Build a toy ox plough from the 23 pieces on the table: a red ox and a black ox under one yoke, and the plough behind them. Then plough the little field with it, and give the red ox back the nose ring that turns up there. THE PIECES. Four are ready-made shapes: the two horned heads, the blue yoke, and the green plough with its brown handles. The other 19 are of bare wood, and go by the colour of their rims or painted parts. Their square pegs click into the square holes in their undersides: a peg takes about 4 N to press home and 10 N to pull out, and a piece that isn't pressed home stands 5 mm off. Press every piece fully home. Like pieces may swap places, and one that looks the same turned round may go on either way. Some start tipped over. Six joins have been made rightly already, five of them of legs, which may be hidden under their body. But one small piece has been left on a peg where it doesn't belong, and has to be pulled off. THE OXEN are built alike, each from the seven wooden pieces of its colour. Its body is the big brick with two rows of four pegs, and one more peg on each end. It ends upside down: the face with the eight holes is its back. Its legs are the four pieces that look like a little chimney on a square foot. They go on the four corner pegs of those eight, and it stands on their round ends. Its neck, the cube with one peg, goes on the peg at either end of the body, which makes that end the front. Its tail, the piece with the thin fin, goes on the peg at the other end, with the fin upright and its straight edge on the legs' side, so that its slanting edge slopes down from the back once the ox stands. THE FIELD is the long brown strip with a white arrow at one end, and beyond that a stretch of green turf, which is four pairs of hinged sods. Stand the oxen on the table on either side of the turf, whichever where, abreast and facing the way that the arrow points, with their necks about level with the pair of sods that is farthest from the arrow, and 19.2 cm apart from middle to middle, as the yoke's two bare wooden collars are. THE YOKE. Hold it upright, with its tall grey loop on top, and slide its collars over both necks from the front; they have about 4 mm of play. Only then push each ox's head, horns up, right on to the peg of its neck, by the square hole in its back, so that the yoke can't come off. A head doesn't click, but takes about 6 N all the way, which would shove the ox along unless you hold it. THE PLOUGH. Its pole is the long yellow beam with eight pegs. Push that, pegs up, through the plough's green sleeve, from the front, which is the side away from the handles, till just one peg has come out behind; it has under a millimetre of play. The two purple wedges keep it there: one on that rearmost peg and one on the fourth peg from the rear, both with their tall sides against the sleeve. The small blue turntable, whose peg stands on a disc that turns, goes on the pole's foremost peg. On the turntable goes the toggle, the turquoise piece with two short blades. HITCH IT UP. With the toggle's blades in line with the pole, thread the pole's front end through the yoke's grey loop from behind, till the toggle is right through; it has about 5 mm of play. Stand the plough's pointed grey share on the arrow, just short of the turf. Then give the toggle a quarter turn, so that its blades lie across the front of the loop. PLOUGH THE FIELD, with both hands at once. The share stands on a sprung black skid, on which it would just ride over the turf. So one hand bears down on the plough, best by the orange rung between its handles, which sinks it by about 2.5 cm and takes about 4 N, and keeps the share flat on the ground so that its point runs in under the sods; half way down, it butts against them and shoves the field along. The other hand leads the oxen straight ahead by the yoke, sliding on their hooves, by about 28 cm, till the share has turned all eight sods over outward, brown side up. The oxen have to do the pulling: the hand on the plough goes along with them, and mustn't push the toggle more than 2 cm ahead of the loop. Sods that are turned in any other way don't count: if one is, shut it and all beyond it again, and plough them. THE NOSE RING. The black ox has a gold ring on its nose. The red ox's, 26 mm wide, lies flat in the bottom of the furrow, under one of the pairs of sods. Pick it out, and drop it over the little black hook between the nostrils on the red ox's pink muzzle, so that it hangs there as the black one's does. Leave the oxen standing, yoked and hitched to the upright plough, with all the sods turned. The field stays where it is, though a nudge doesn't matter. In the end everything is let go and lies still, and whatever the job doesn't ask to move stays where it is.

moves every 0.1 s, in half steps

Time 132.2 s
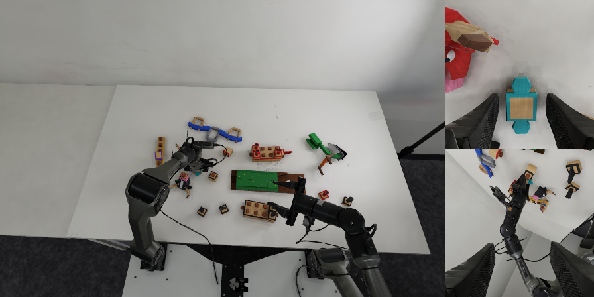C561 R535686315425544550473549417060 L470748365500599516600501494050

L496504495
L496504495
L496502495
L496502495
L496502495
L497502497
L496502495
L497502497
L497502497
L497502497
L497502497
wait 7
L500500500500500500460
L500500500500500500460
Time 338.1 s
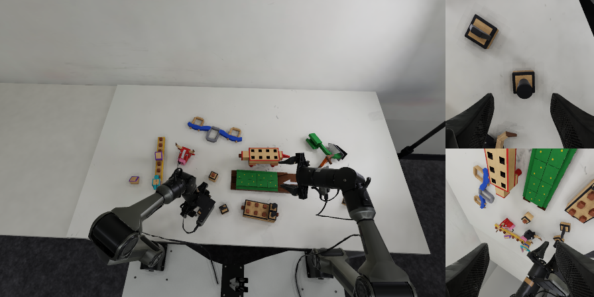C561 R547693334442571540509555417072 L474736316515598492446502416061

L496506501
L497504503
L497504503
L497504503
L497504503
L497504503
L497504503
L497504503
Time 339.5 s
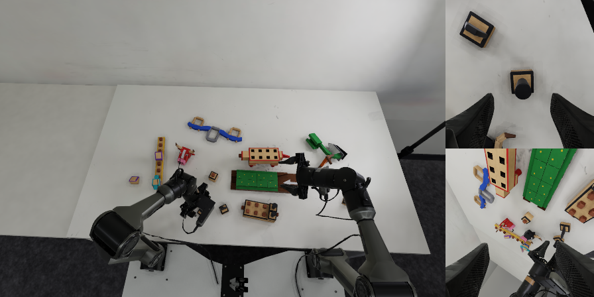C561 R547693334442571540509555417072 L473738315514599492446501416061

L505526493501492502500
L506526495501492502500
L506526498
L506528495
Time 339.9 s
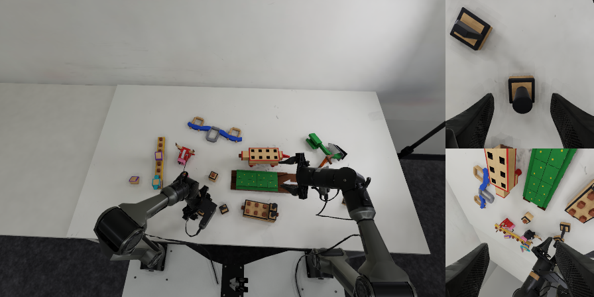C561 R547693334442571540509555417072 L474743315513599493448501415061

L505518496
L506514498
L506514498
L505516496
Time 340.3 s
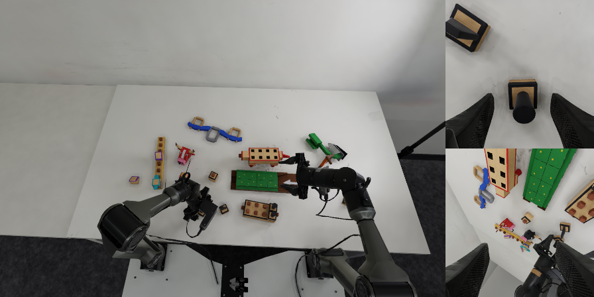C561 R547693334442571540509555417072 L474746315512599494448501415061

L505518496
L507518496
L507512496
L505506496
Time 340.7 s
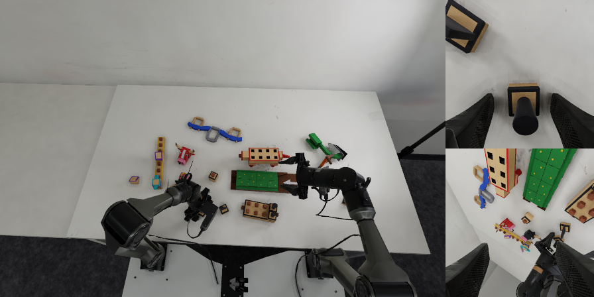C561 R547693334442571540509555417072 L475749315512599495448502414061

L505502496
L503500495
L505500496
L505500496
L505500496
L505500496
L505500496
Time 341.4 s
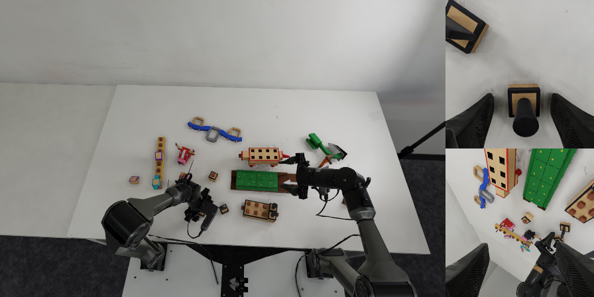C561 R547693334442571540509555417072 L475749315513599494449502414061

L503500497
hold
hold
hold
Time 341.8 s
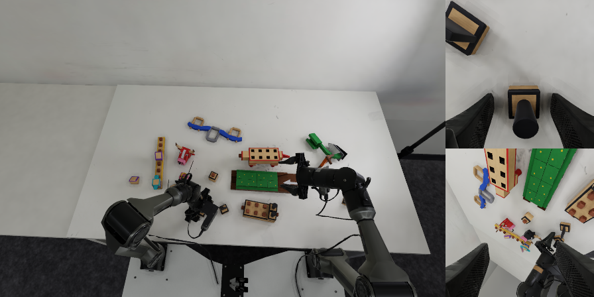C561 R547693334442571540509555417072 L475749315513599494449501414061

L499500498500498500460
L500500500500498500460
L500500500500498500460
L500500500500500500470
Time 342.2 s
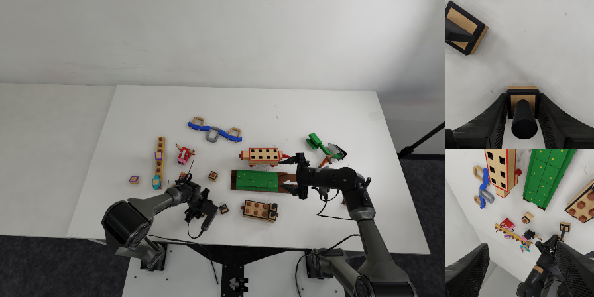C561 R547693334442571540509555417072 L475749314513599494449501414031

L500500500500500500470
L500500500500500500470
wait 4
R524508501502504490500 L504470502
R548516502503508482500 L507442502502498499490
R561520501505510478500 L529426510503494497490
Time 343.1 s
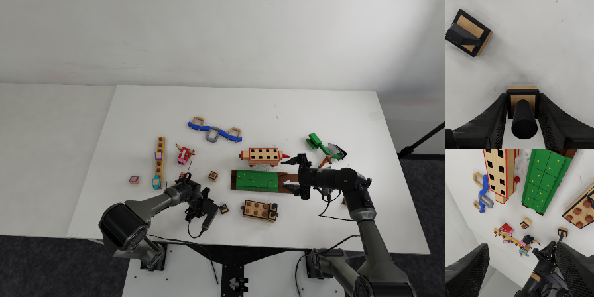C561 R550695334447574542510554417072 L477745314514599494450501413031

R562518500506512476500 L545424517505492496490
R550512500507508481500 L545438517505490496490
R531506500505506488500 L551446515505488496490
R517500502503502495500 L560448515505488496490
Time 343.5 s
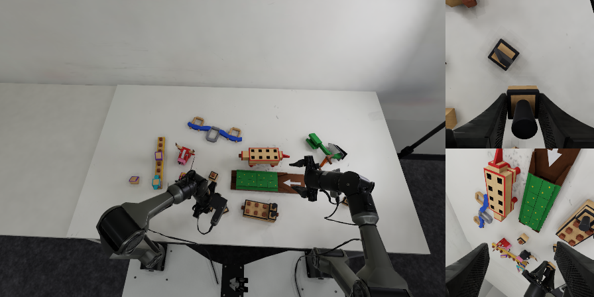C561 R557697334455577545511555417072 L486735317517598496455505411031

R508498501 L568448516505486496490
R506496501 L546464511503490497490
R503496500 L546470506502488499490
L557470502500488500490
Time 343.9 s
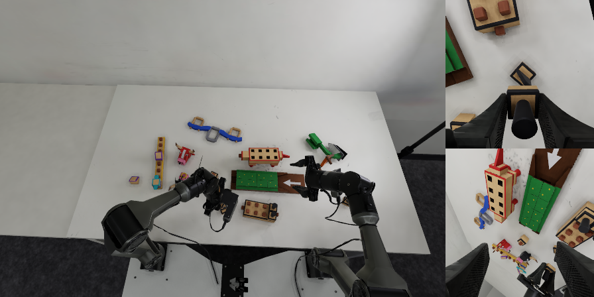C561 R558697334456577545511555417072 L496730318520598499461507408031

L572466502500484500490
L549474503500488500490
L550480498500486503490
L560484491497486505490
